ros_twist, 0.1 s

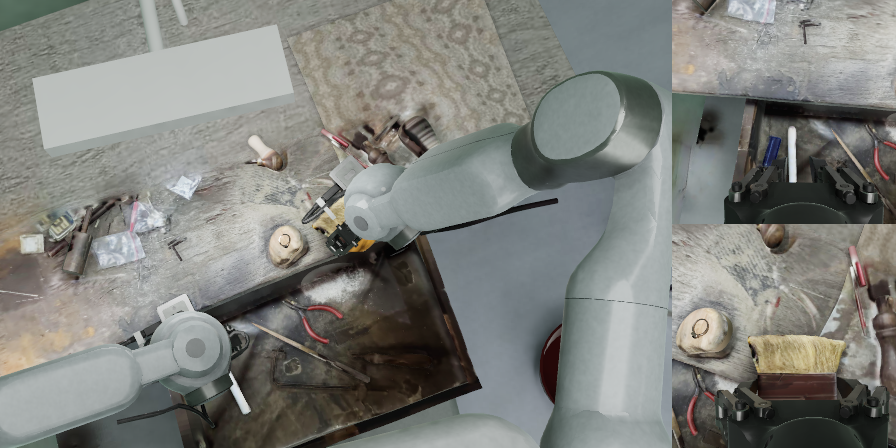R 442 -126 21, 16 5 -98, 50 -87 3, 88. L 297 136 73, 16 5 -99, 26 -97 0, 28. Camera 118 -10 1330, 25 -6 -97, -24 -97 0

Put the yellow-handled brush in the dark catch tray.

right_twist: {linear: {x: 0.008, y: 0.002, z: 0.023}, angular: {x: 0.01, y: -0.02, z: 0.01}}
right_gripper: {position: 0.047}
left_twist: {linear: {x: 0.000, y: 0.000, z: 0.000}, angular: {x: 0.00, y: 0.00, z: 0.00}}
left_gripper: {position: 0.028}
